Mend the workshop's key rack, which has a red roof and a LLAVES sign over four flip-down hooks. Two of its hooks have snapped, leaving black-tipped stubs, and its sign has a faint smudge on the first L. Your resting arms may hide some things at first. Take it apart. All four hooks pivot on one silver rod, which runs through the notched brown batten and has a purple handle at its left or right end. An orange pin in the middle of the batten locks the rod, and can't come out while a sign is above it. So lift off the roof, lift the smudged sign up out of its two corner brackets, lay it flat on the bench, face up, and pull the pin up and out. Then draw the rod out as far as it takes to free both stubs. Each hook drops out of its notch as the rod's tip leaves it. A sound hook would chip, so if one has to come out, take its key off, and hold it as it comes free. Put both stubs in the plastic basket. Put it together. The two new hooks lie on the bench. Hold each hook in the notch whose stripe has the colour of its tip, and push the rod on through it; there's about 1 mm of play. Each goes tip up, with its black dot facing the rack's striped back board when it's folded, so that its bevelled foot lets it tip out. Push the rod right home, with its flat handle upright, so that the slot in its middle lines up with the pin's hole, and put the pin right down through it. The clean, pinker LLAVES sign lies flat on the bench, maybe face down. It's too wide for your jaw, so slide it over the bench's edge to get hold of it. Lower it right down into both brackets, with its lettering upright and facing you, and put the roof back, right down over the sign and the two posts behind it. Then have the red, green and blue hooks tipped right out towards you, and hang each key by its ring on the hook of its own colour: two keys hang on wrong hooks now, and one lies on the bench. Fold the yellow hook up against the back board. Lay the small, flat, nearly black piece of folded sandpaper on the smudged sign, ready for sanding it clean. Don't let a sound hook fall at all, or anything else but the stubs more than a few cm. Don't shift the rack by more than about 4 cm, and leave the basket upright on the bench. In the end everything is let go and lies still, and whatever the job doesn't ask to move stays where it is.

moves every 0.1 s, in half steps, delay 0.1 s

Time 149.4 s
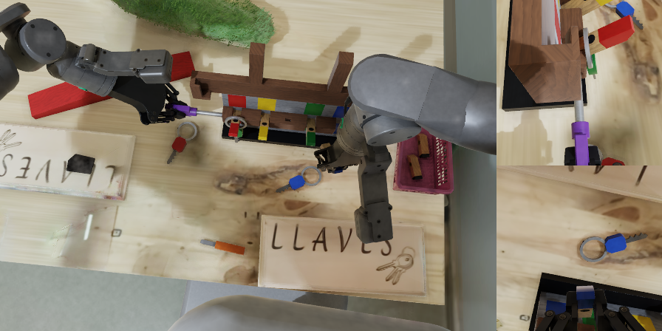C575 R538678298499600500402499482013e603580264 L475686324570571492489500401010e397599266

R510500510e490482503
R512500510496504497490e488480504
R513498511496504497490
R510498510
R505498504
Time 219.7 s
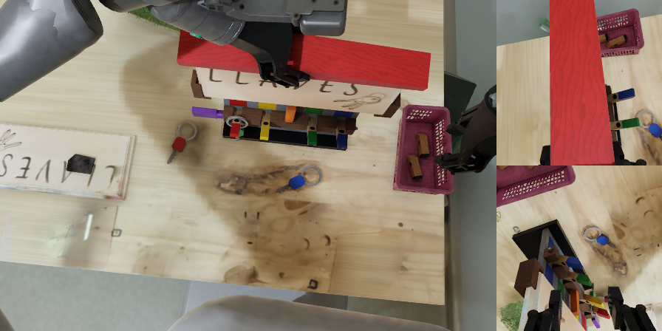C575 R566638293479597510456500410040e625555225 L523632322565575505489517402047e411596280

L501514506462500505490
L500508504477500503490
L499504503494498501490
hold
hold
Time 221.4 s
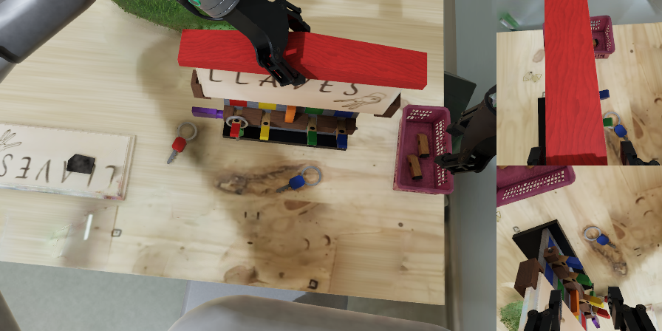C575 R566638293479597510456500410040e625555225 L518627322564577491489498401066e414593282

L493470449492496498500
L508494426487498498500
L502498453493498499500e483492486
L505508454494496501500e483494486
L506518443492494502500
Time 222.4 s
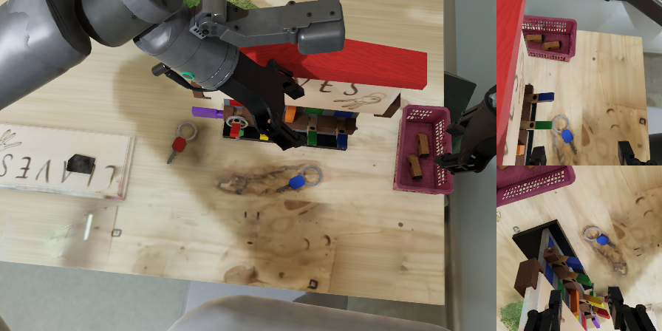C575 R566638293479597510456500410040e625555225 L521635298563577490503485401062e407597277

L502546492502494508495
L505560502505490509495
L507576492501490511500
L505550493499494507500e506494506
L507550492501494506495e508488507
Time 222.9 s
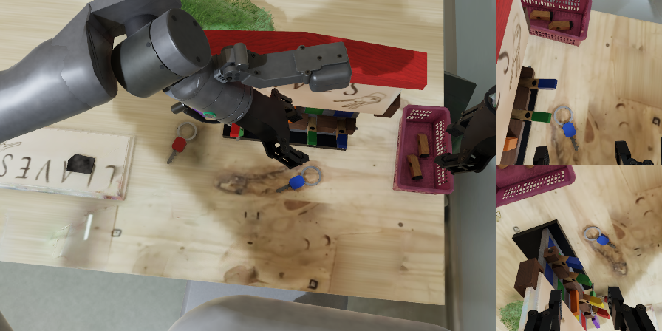C575 R566638293479597510456500410040e625555225 L522649297558581496511487402057e408600278

L505560502505490509495
L505574493501490511500
L505550493499494507500
L507550492501494506500e516498512
L508562498502490508500e522498515
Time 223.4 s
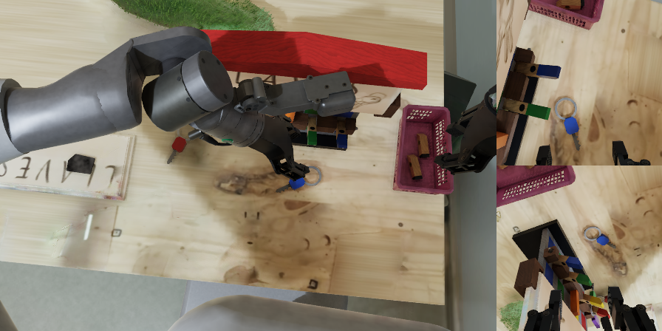C575 R566638293479597510456500410040e625555225 L523662298553585503521491403053e412601280

L505574497502488512500
L505548497502492508500
L506550494501494506492
L506562499502490508492
L507572492501490511494e534518516
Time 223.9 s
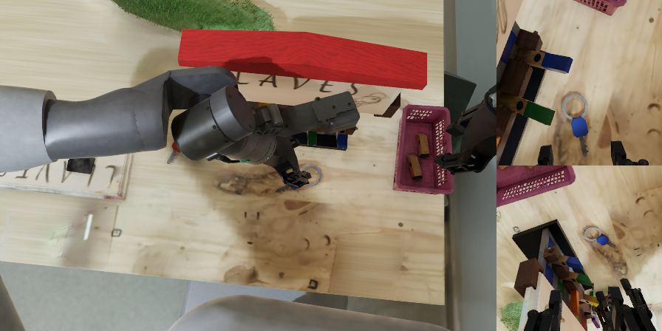C575 R566638293479597510456500410040e625555225 L524677298546588510530495405046e417604283

L506550494501494506500e525506514
L504540498501494506495
L504538503501492506495
L504538495500496504500
L503530496500496504500
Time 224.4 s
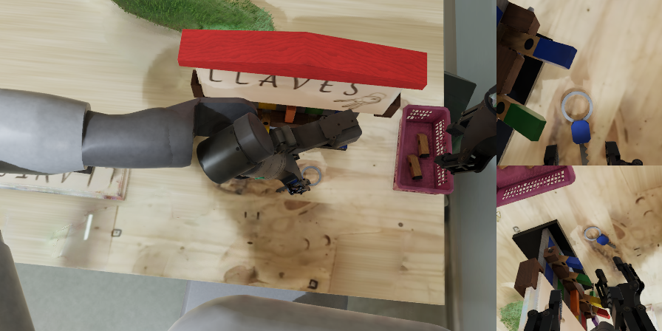C575 R566638293479597510456500410040e625555225 L526689298540591513536498407040e423608286

L502524499
L504518498501498502500
L503516501
L504516500501498502500
L503516501501496502500
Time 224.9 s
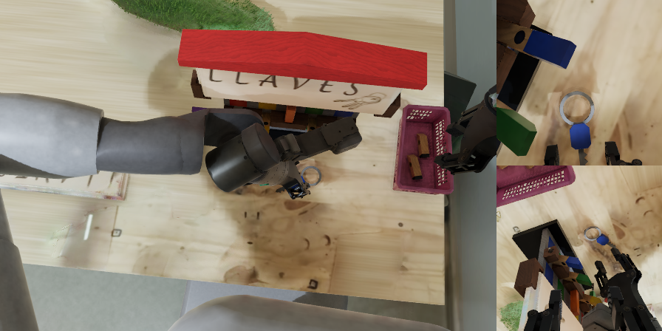C575 R566638293479597510456500410040e625555225 L526693298538591515539499408040e425610287

L502516499
L501510497499498503500
hold
hold
hold
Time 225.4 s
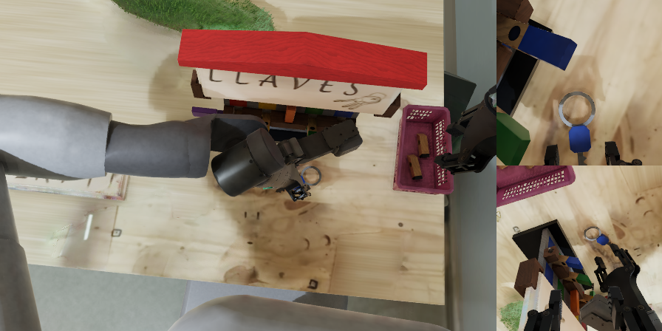C575 R566638293479597510456500410040e625555225 L526696297536592516540500408040e427612287

hold
L501518502
L500532500500498500500
L498536496
L498530496498496501500
L499524498
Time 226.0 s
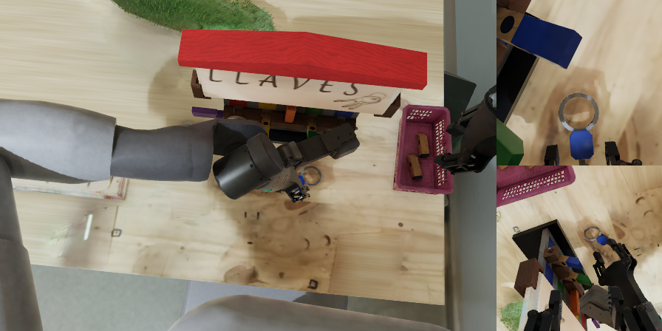C575 R566638293479597510456500410040e625555225 L526701298536592516542500409040e428614286

L499520498
L502516499
L501516497
L499516498
L499516498
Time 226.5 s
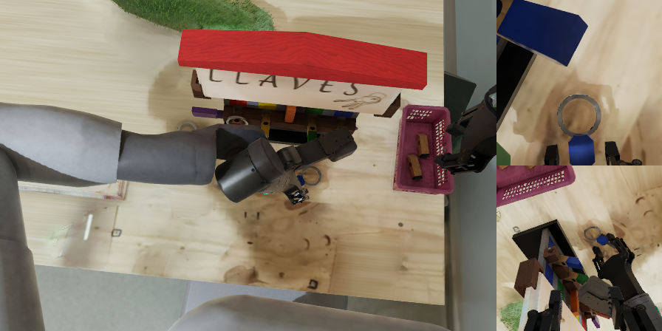C575 R566638293479597510456500410040e625555225 L526705298536592516542500409040e429616286

L500510500500498500471
L501504497500498500471
L499502498500500500481
L501500497500500500491
L502500499500500500491
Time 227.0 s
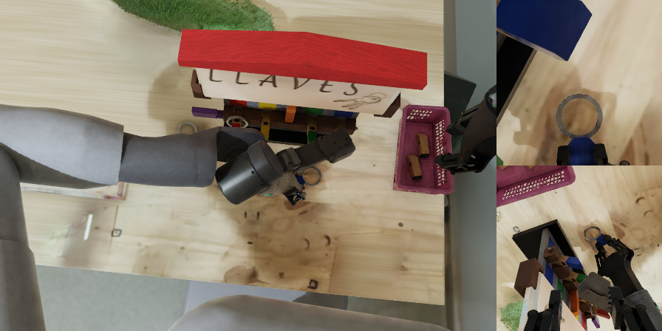C575 R566638293479597510456500410040e625555225 L526707298536592517543500410021e429617286

L501500497500500500491
L499500498
L500500500
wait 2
L502460490504498495490
L505418479508494489490
L514410479516490480490
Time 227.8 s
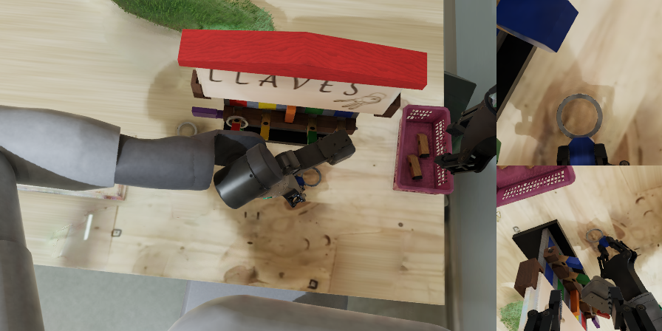C575 R566638293479597510456500410040e625555225 L526699295538590520545501411021e426617285

L517426484521486475490
L513444482518486474490
L513452486520486473490e471530472
L510462493520484473490e474534469
L506472490515484474490
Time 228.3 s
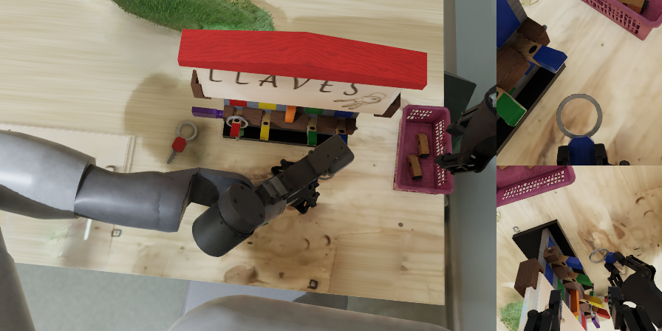C575 R566638293479597510456500410040e625555225 L530684294553573543558506419021e419619280

L502480499516484475490
L499486503516484475490
L497492504516484475490
L497496506516484475490
L504500507513480477490
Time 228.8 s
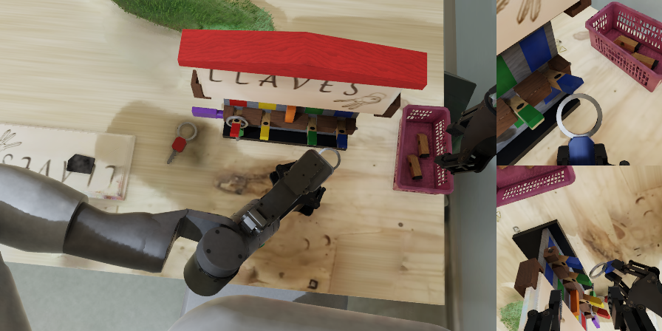C575 R566638293479597510456500410040e625555225 L531678296561550562570503429021e417628274

L509502509514476479490
L522504502509480486490e537560480
L523510497500486496490e534554479
L522504499499490498490
L519500501502492499490
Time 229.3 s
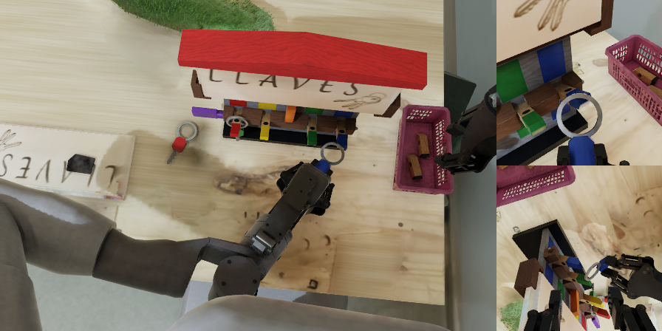C575 R566638293479597510456500410040e625555225 L535679298554540574581499441021e423639269

L516500500502492499490
L516500500502492499490e522538473
L517500502500492500490e520542465
L511506499497492499490
L505500502
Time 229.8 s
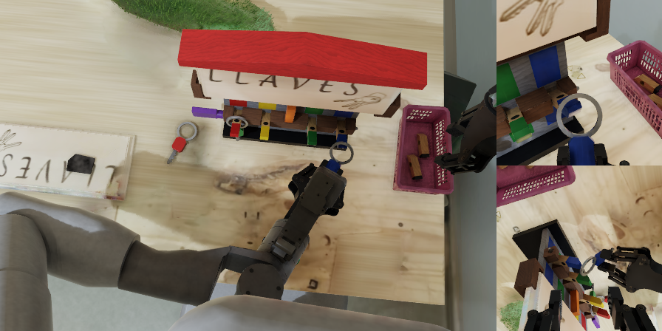C575 R566638293479597510456500410040e625555225 L539679298549540578585500447021e428645266

hold
hold
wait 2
L501508515504500498490
L503518528507500496490
L501518522e494512480
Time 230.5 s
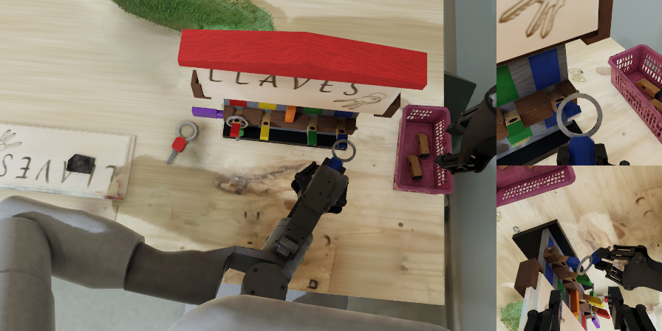C575 R566638293479597510456500410040e625555225 L539680301550537579585499447021e429647264

L499516519506498499490e497520472
L500520516505494497490
L500522516505494497490
L503512510
L502510508504498498490e500516475
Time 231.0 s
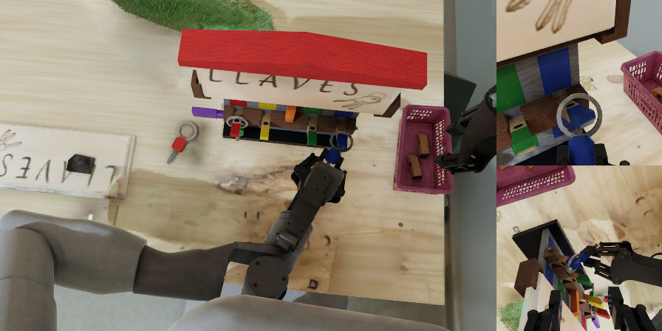C575 R566638293479597510456500410040e625555225 L539684305548532582586500450021e430650260

L504508507505498497490e501522468
L499518507503496496490
L502514508504496495490
L503512510505496497490
L502510504
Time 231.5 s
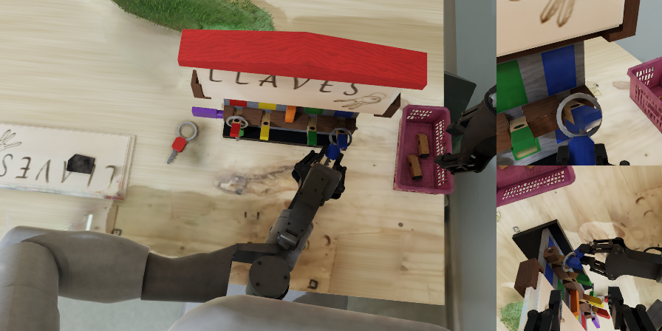C575 R566638293479597510456500410040e625555225 L540686307546526585588499452021e431653256

L500506500502500499514e500510479
L500502500502500499513e497510481
L497504499498500501510
hold
hold
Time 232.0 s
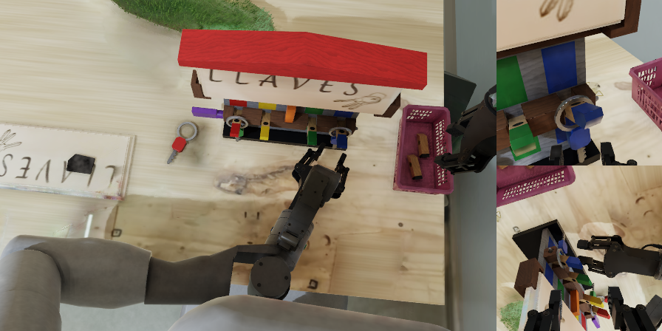C575 R566638293479597510456500410040e625555225 L540687307546526585588499452033e431654254

hold
hold
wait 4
L490498485495512503500
L478498471490526507500
L450502475491518509500
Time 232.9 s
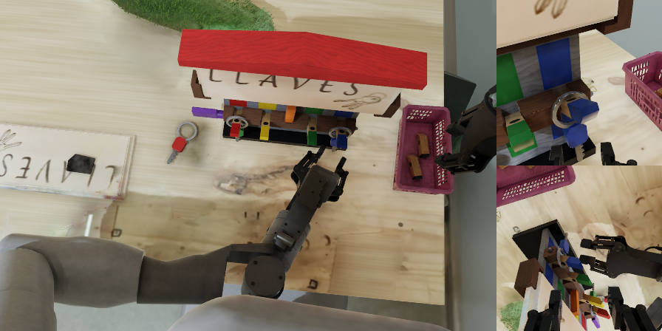C575 R566638293479597510456500410040e625555225 L538687304553530579583500444033e426652254

L433508481491506509500
L444512485492500506500
L444510498497490504500
L436512507499482503500
L429516511499480503500e472496465
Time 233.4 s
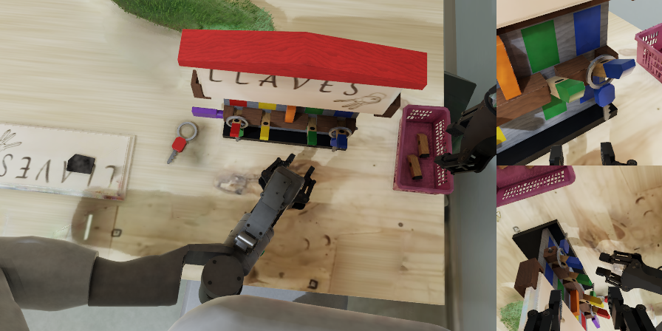C575 R566638293479597510456500410040e625555225 L523689303548536580585502448033e413645252

L428508518500482500500e468492465
L429504524499482498500
L435500526500484500500
L459500517500490500500
L466500513499492498507
